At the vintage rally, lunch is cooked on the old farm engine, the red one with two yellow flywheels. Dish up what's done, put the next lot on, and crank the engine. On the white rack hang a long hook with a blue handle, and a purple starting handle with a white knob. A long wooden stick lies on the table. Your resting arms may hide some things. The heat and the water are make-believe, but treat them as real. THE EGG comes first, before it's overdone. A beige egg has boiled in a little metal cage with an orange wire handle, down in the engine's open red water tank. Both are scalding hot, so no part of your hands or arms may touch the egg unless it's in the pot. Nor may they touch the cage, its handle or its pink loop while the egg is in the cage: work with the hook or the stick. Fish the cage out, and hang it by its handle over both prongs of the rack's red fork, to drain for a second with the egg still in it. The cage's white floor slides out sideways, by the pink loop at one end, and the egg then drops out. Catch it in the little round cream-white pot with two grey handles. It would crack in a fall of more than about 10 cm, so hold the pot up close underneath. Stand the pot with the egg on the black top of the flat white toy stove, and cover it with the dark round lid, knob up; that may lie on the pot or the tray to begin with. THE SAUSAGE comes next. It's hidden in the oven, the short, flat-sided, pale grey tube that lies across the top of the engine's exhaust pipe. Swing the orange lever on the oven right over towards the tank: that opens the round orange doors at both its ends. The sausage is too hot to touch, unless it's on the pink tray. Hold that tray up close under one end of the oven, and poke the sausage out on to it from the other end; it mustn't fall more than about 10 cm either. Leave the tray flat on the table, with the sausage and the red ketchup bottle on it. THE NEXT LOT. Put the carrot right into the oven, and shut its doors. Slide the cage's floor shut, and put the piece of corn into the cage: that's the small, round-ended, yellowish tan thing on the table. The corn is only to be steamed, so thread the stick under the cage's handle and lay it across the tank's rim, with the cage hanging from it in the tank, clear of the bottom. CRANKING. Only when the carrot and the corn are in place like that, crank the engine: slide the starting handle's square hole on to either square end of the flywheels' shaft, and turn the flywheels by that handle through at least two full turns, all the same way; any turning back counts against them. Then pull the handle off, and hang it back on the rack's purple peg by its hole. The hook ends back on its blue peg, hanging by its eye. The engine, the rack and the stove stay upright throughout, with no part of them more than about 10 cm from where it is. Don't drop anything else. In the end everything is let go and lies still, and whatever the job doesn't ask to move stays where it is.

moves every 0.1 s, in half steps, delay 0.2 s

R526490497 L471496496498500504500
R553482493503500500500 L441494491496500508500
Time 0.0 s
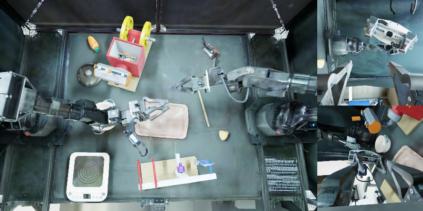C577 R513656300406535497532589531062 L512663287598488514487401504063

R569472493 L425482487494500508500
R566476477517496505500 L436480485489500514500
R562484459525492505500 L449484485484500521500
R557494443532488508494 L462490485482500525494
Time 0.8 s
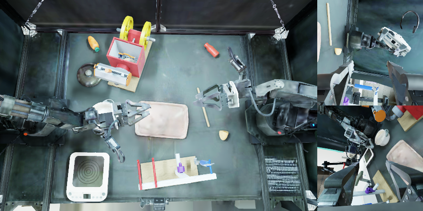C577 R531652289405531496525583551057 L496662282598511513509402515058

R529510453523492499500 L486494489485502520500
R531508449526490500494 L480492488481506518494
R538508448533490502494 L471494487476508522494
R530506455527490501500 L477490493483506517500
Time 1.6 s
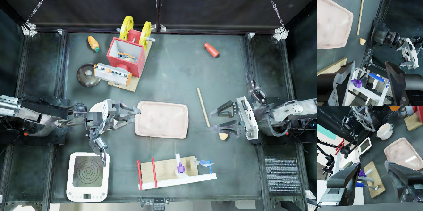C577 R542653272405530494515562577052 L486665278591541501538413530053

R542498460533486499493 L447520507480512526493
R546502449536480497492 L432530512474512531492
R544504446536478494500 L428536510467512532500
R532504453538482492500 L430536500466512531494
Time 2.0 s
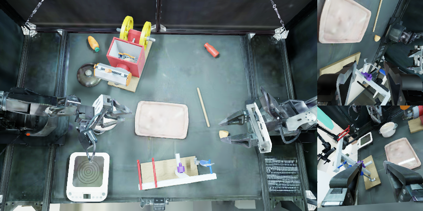C577 R550653264406532490507547588045 L477668279584554490554423535046

R522498454538484492500 L434536495466514531500
R507502448538484492500 L437532489467516529495
R495506447539484491500 L439530488466518528500
R482508440539486491500 L442530486466518528500
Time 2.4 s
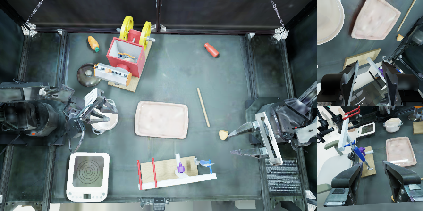C577 R556655255409539486496525597041 L464675279570566473570443543039

R474512433541486493500 L445530486463518527500
R481506451525492495500 L447532492463518527500
R487498475510496500500 L448534499463518527500
R492490491 L450532505466516525500
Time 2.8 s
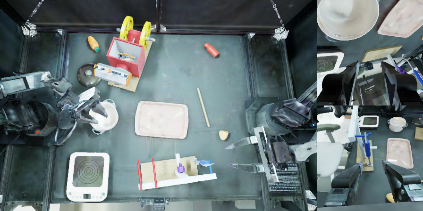C577 R554658245413548488488503599041 L453681277554569452583465543037

R493490495 L456526510471514521500
R493488495 L466518512477510516500
R495490497 L485506510485506507500
R495492497 L489504509487504506500
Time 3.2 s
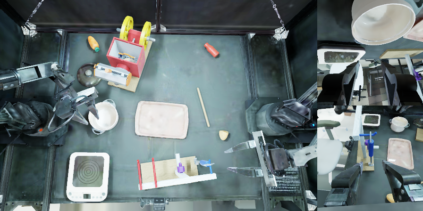C577 R554659244414549488487501599041 L443687277537566435591487539037

R496494498 L488504510488504504500
L486504511487504503500
L490502510487504503500
L493500511490504503500
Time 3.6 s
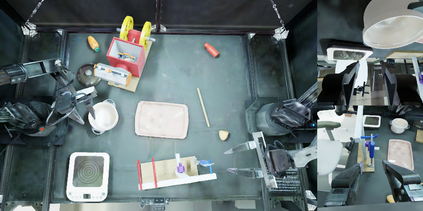C577 R553658243413548488487500599041 L439689277532563429593495537037

L492500509490502503500
L490502510488502502500
L495500509490502500500
L499498508
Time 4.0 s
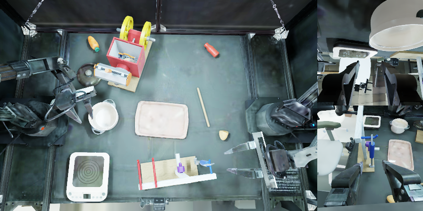C577 R553658243413548488487500599041 L437691278528560425594500535037

L502494506
L504494505
L505494506
L505494506
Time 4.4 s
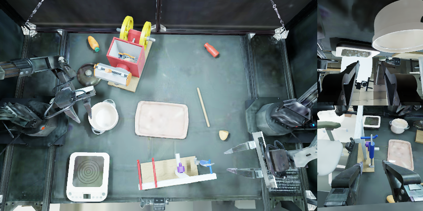C577 R553658243413548488487500599041 L436691278526558423594502534037

L504496505
L503496503
L504498502
hold
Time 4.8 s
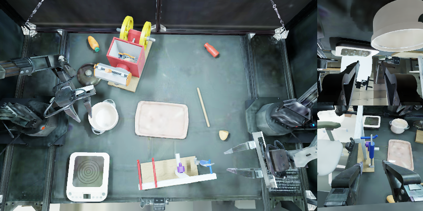C577 R553658243413548488487500599041 L436691279527557422594502534037

hold
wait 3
R477510498501502502500 L499526498
R457520494 L497552497
R465516498 L495544494
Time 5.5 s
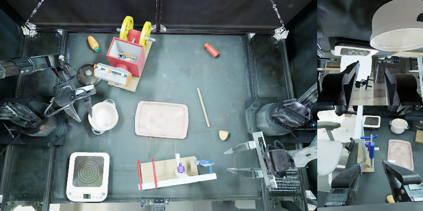C577 R553658243413548488487500599041 L436691279527557422594501534037

R465514495498502501500 L492538491
R464514491 L491536489
R467514494 L491532489
R471512496500502500500 L491524489
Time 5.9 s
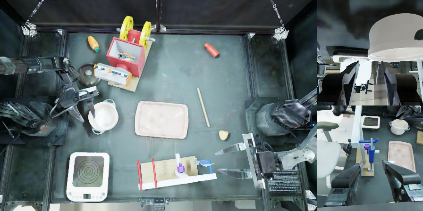C577 R546661242413548490488499599041 L437698280528557423594499534036

R475508495 L491518489
R476506496 L491516489
R480504498 L491514489
R487502497 L491510489
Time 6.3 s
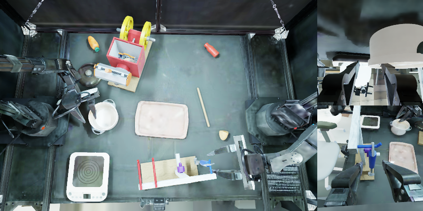C577 R541664242413548491489498599041 L437702280528557423594499534036

R489500499 L491506489
R487502497 L490504488
R486500499 L488502489
R489500499 L491502489
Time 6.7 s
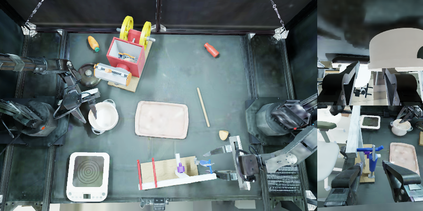C577 R538666241413548491489498599041 L437703280528557423594499534036

R493498501 L490502488
R497498500 L492502491
R499494498 L495502497
R500494500 L497500497
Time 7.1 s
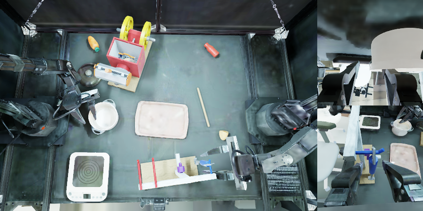C577 R537667241413548491489498599041 L436703279528557423594500534036

R500496500
R500496500
R501496502
R501496502
hold
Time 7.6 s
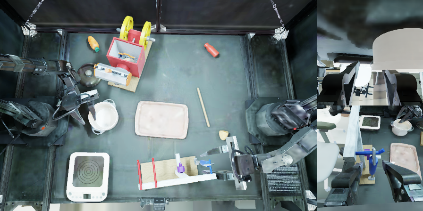C577 R537667241413548491489499599041 L436703278527557422594501534036

hold
hold
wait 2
R500500500501500502460 L500500500500500500464
R500500500501500502460 L500500500500500500464
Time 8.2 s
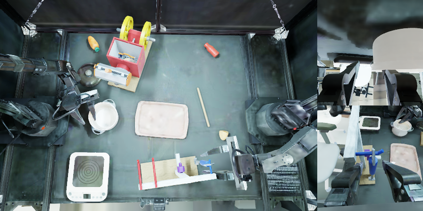C577 R537666241413548491489499599041 L436703278527557422594501534036

R500502500500500500474 L498500501500500500478
R502502499500500500487 L498500501500500500493
R502502499500500500487 L500500500500500500493
R502502499500500500487 L500500500500500500493
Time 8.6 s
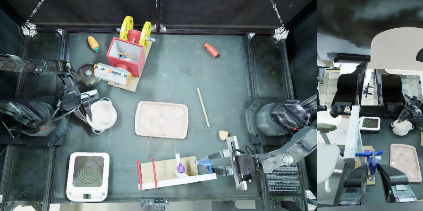C577 R536666241412547491489500599014 L436703278527557422594501534008

R500492500
R502480499
R502480499
R499482496
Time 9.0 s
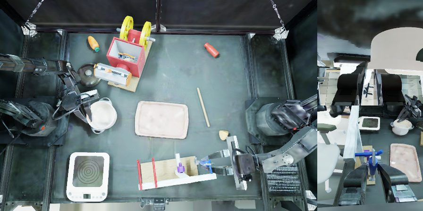C577 R537666241412548491490500599014 L436703278527557422594501534007

R496484508
R495482519
R492482538
R490490554
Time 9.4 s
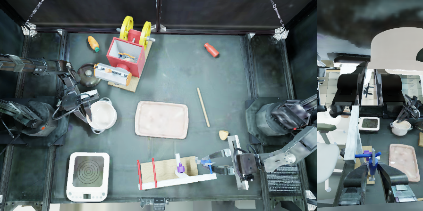C577 R537664242413548491489500599014 L436703278527557422594501534007

R487492570504506499490
R484490578503510497490
R482488576503510497490
R477480573500512497490
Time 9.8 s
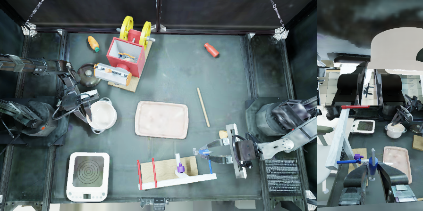C577 R535661251412547493491498600014 L436703278527557422594501534007

R471470572502514499490
R467460571500516500490
R473466553498512501490
R469466548497510503490
